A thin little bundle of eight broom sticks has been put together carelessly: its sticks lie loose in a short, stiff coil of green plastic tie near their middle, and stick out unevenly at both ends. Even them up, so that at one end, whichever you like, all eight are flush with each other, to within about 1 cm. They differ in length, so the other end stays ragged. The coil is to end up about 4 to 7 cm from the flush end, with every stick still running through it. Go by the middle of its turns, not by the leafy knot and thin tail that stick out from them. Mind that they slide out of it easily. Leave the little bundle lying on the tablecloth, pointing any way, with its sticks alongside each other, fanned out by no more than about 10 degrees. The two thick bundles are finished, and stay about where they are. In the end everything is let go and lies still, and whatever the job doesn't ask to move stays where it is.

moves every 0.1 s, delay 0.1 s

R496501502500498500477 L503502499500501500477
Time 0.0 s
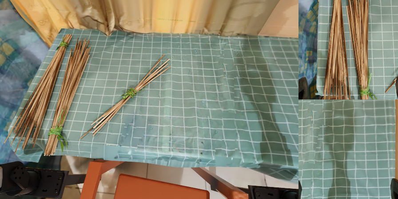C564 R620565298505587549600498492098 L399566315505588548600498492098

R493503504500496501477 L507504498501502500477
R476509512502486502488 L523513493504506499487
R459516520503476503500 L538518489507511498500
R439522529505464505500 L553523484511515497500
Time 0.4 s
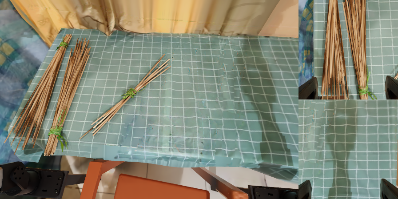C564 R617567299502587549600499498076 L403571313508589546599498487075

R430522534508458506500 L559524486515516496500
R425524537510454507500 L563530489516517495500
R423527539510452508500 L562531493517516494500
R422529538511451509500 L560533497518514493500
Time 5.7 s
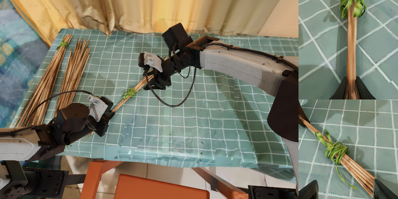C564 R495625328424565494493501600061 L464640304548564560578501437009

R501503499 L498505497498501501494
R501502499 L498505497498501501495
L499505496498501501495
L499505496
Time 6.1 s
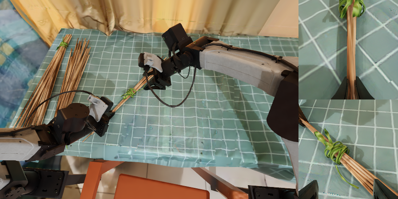C564 R495626328424565495493500600061 L464640304548564560578501437007

L499505496
L498504497
L498504497
L498504497
L499504497
L498504497
L498504497
L498504498
L498504497
L498504497
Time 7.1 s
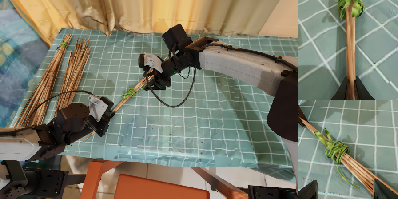C564 R495626328424565495493501600061 L464640304548564560577501436007

L498504497
L498498500
L499492502498501502493
L500491507498506502493
L500490513499510501493
L501491523501517501493
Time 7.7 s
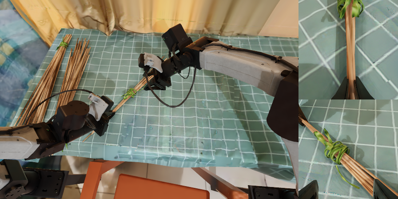C564 R495626328424565495493501600061 L464640304549567556575499434007

L503491530503523500493
L505492535504529500493
L507492535505533500493
L507491533506536500493
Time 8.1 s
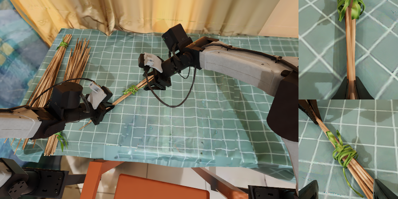C564 R495626328424565495493501600061 L463640313560568542561495421007

L506492530507536500493
L503494527507535500493
L500495525507534500493
L499497520507529500493
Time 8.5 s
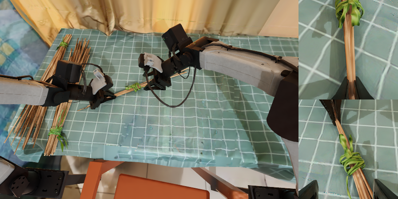C564 R495626328424565495493501600061 L464640322571567522536493407007

L497498517507523500493
L497498511507516501493
L497498510508510502493
L498498510508505503493
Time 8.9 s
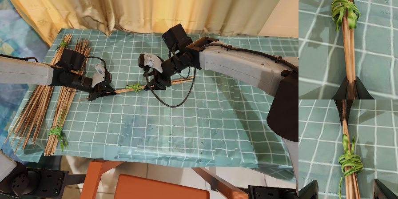C564 R495626328424565495493501600061 L465640326577564502510492401007

L498498512508502503493
L498498513507500503493
L498498514507499502493
L498498514506499502493
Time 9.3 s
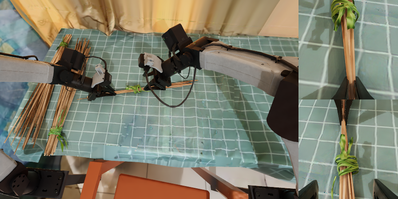C564 R495626328424565494493501600061 L465640325577564500505494400007

L498498513506498502493
L498498512505498502493
L498498509504498501493
L499498507504499501493
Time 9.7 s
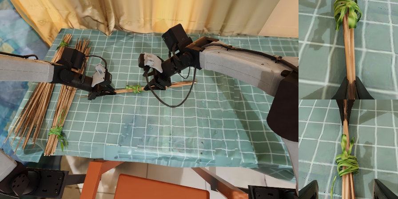C564 R495626328424565494493501600061 L464640326576565501505495400007

L500497505
L500497504
L500497502
L500497501
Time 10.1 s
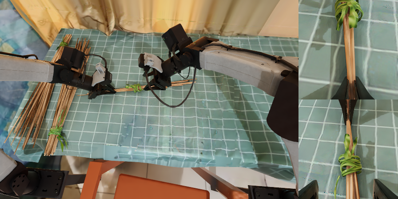C564 R495626328424565494493501600061 L464640328575566504506498400007

L500498500
L500498500
L500498500
L500498500
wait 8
R495503501
R490507501
R480517503500499500500
R470523505
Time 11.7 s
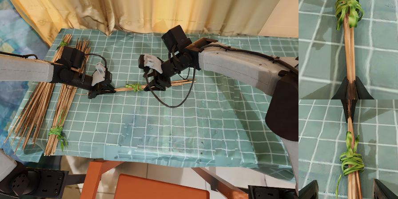C564 R495629328425566493493502600061 L464640328575566504507499400007

R469525504501498501500
R473527503
R483516505 L501499499
R488506508504501502500 L501499499
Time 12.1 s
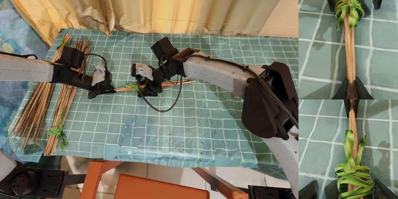C564 R487639327425566490490505599061 L464640328575566504507499400007

R493501507503502501500
R494501506503502501500 L501499499
R495500505503502500493
R495501505502502500493
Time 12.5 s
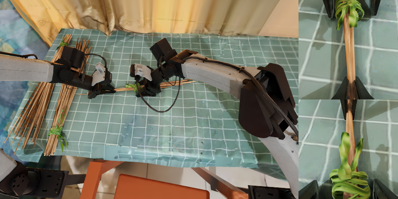C564 R486640328424565490490503599059 L464640328575566504507499400007

R496501504502501500486
R496501504502501500486
R496500504502501500486
R497500503502501499486
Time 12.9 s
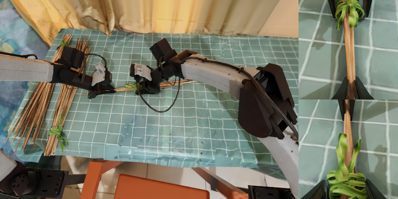C564 R486640329424564491491503600041 L464640328575566504507499400007

R498500502501501499486
R499500501501500499486
R500500500500500500486
R501500500500500500493
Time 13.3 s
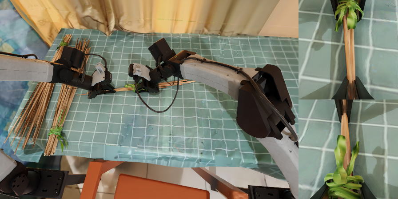C564 R485640329424565492491501600029 L464640328575566504507499400007

R501500500500500500493
R501500500500500500493
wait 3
R501499500 L500498499
R501497501 L499498499499500499494
R506496501501500501490 L499497498
R511495501502500501490 L500496498
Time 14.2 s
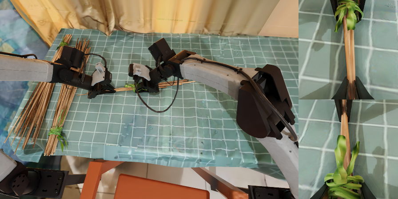C564 R485640329424565493491501600029 L464640328575566504507499400007

R525494499 L501494497501500499493
R537493496 L502493495
R556492494499501499490 L508491493503500498494
R568491493 L515489494504499498494
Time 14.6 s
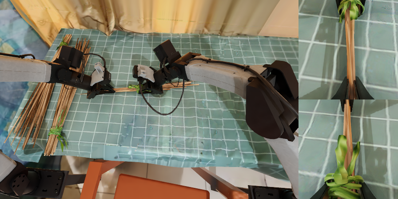C564 R491640328424564493491500600029 L463639327575566505507499400007

R578491489498500499490 L529488495505499497494
R581491487498499499490 L541488497505499497494
R582492484498498499490 L553490496504498497494
R584493481497497499490 L561492494502498497494
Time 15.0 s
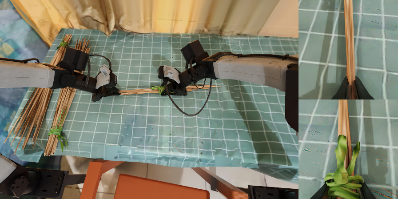C564 R515640325425566494495504600029 L472637323575566505505501400007

R584492479497497500490 L569496493500498498494
R584492477496497500490 L574498495498497499494
R583491477497497501490 L579502497497498499494
R582490477498497502490 L580505497497497500494
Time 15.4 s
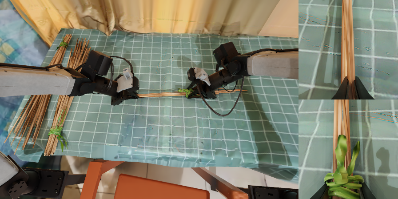C564 R542640321425566492497509600029 L492635318574567504504501400007

R578490479500496502490 L579508497497497500494
R574490480501496503490 L577511497497497501494
R564491484503495503490 L568513498498497501494
R555494486505494503490 L560515498498497501494
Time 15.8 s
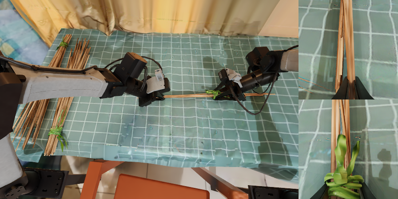C564 R565639318424565493499510600029 L515635316575567502503500400006

R540495491506494502490 L545515499499497501494
R530497495506494501490 L534516502499496501494
R516498497504495501490 L521515503499497501494
R509497498503496501490 L514513504500497501494
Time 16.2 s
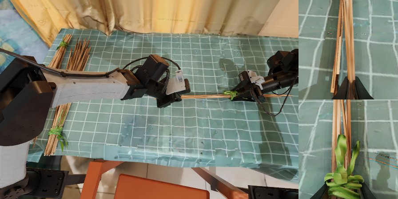C564 R582639317424565497498503600029 L532636314575566502503499400006

R503496497501497501490 L509513503
R501496496 L507512503
R501495496 L507513502
R500495496 L507513502
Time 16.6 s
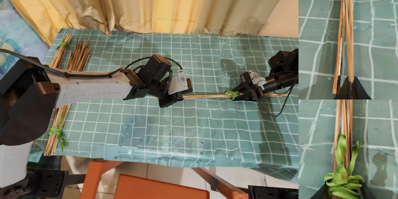C564 R583640318424565497495499600029 L533636315575566502504499400004

R500495496 L507513502500499501540
R500495496 L507513502500499501540
R500496496 L505512501500498501538
R500497497 L501509501500498501512
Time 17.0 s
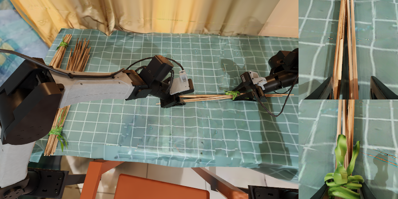C564 R583639317424565496494499600029 L534638315575566502504499400045

R500498498 L501503502501499500506
R500498499 L500500503
hold
hold
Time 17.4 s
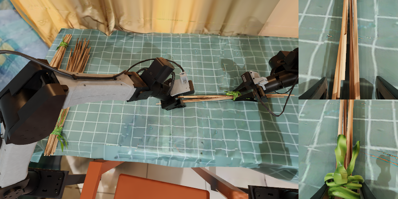C564 R584639316424565495494501600029 L535639315574567504505499400053

L498496501
L498491501
L493466507504496494500
L488441513509491488500
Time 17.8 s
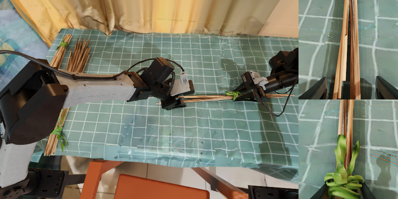C564 R584639316424565495494501600029 L535639315575566504506499400053

L473426516512475481500
L463412521515461475500
L450427523513450475493
L443446524510444477493
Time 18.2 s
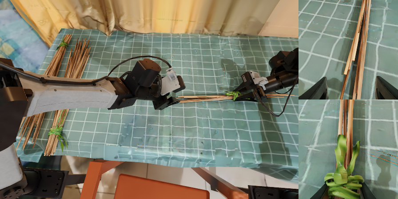C564 R584639316424565495494501600029 L524628317577558526528506404052

L438472520507442480486
L432487519506440482486
L432501521507439483486
L434509520509438483486
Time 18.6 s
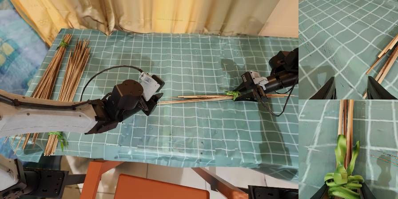C564 R583639316424565495494501600029 L507626319558548566573506432033

L450516517508451487486
L460531511505464493486
L469525506503478497488
L479513504502487499490
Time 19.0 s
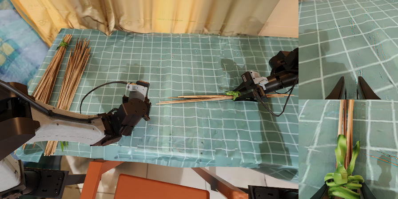C564 R583639316424564495494501600029 L496633323530540586594501466015

L488504501502493498493
L492505500502495499500
L492510499501496500500
L492512498501497502500
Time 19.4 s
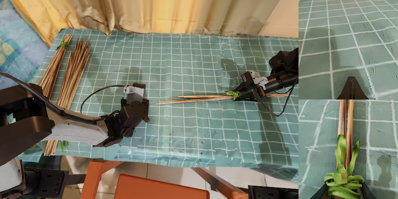C564 R583639317424564495494501600029 L492637324523538590597500475000

L493511498
L493510498500498503500
L493507498
L493507497499499503500
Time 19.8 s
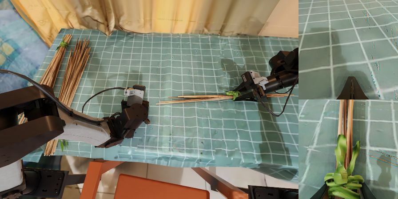C564 R583639317424564495494500600029 L492640324522537590597500476000

L493507497499499503500
L493507497499499503500
L493507497499499503500
L493507497499499504500
L493507497499499504500
L493507497499499503500
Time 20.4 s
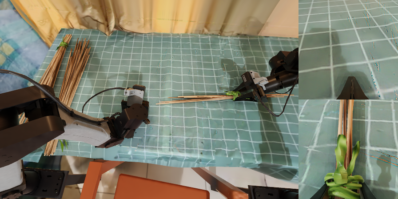C564 R583639317424564495494501600029 L492640324522537590597500477000

L494507498499499503500
L495507498498500503500
L496506498498500503500
L496506498498500503500
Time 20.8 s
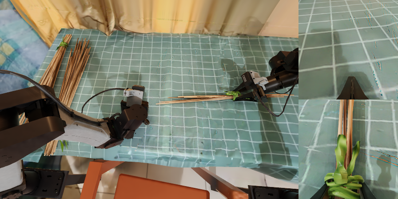C564 R583639316424564495494501600029 L491640324521537591597500478000

L496506498498500503500
L496506498498500503500
L497506498498501503500
L497505499499501503500
L497505499499501503500
L497505499499501503500
L498505498499501503500
L498505498
L498505498498501503500
L498505499498500503500
L497505499498500503500
L498505499
L498505499
L498503499
L497501499
L499491498
L502481498
L511469497497513504540
L522457497496525503540
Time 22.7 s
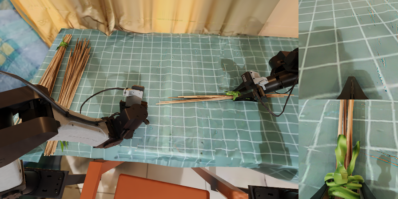C564 R583639316424564495494501600029 L490640323519541589597505477008

L538448497495537502533
L551441500496543500511
L561440500496547499506
L569440498497550498500
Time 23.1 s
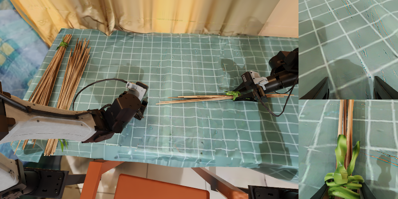C564 R583639316424564495494501600029 L494636320538556574585510449049

L573442496497552497500
L572445494498552496500
L571453493497552497500
L568468492497552499500
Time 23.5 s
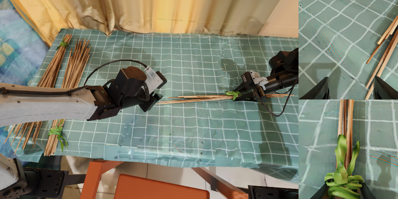C564 R583639316424564495494501600029 L511627320562565544554505416049

L559483490497546500500
L551490490498540499500
L539489492500528496500
L533485497503518493500
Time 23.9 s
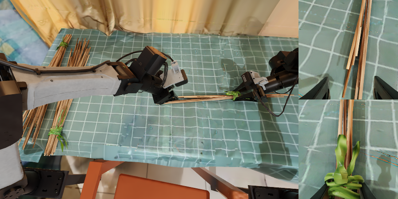C564 R583639316424564495494501600029 L526630317568572509517497402049

L525477501505510490500
L524470506507506488500
L524465511509504487500
L524463513509504486500
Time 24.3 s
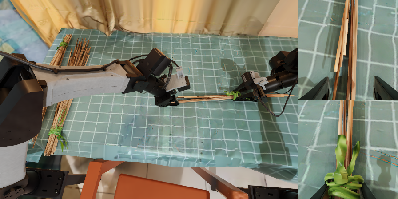C564 R583639316424564495494501600029 L527634314566575500510492401049

L524463513509504486500
L524463513509504486500
L524463513509503487500
L522466512509503488500
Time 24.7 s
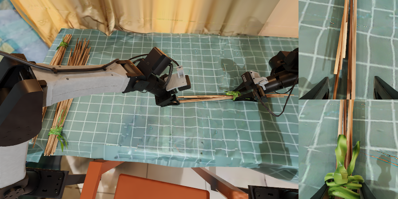C564 R583639316424564495494501600029 L528634314567574500508492401049

L516475510507502490500
L510485506505501493500
L505491504503500496500
L503494502502500498500
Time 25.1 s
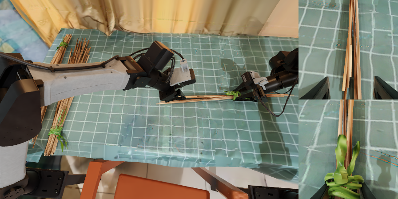C564 R583639316424564495494501600029 L533627317573568502506497400049

L501496501
L500498501
L499498500
L499498500
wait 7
R500498500 L501500500500500500493
R500496500 L503502499499500501493
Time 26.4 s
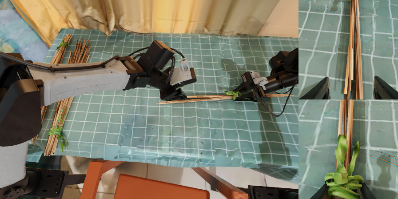C564 R583639316424564495494501600029 L534626318574567503505499400048

R501492500 L512506498499500502489
R500488500 L522511497498501503493
R500486500 L531518497498502503500
R501484502 L532532494496502506500
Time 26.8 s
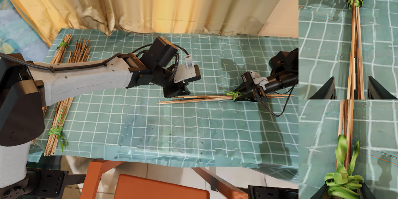C564 R583638316424564494494502600029 L538622318576565504504501400036

R501485503 L529541494494501507500
R501488503 L528541496494500507500
R501490503 L525534498496499505500
R501491503 L523528499497499504500
